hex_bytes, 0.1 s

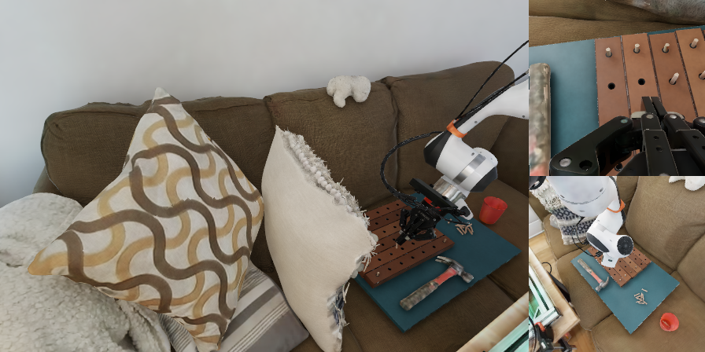R 453 747 686, -60 74 -30, -39 5 92, 4. Camera 880, 3 60 80, 100 -5 0

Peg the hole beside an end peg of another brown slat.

8177FC85680185D7F5FF5
